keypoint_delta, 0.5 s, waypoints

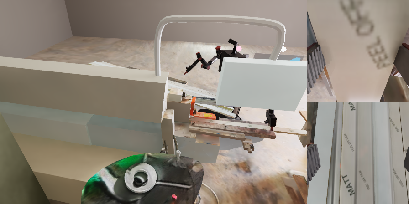R 451 1072 2373, -47 83 31, 57 1 82, 70. L 1103 1160 1338, 26 96 -5, 20 0 98, 58. Camera 1412, 0 55 84, 100 0 0

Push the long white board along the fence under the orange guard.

R500500500497499496502500504 L352495527396507479412507558
